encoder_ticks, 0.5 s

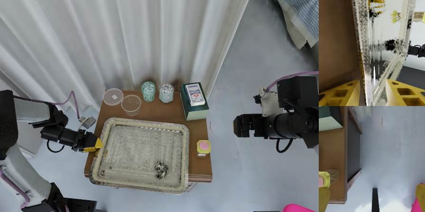R joints 6 69 67 -63 0 0, 270 -284 195, 41 4 -91, 10 -100 -1, 94. L joints 18 112 49 -60 55 38, 222 241 30, -5 -88 -48, -2 -48 88, 28. Camera 5 -13 697, 53 5 -85, 9 -100 0
2112,2837,2808,1327,2046,2050,94,2254,3324,2605,1361,2674,2484,28

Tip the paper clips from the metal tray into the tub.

2112,2837,2808,1327,2046,2050,94,2217,3295,2561,1469,2674,2386,28
